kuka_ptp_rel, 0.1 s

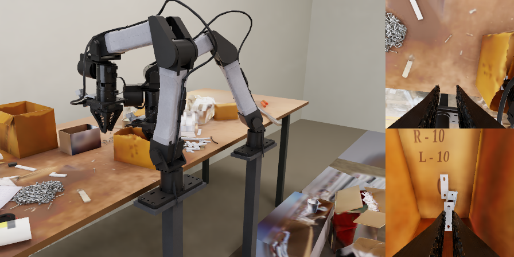R joints 53 115 86 -61 1 44, 226 71 58, 1 -1 -100, 15 -99 1, 12. L joints 4 81 69 -74 -1 -6, 250 248 157, 8 2 -100, 16 -99 -1, 26. Camera -580 854 454, 60 -74 -29, -78 -63 0

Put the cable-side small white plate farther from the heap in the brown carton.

R: PTP_REL {A1 0.02, A2 0.16, A3 -0.43, A4 0.63, A5 -0.01, A6 0.01}
R: GRIP(7.1)
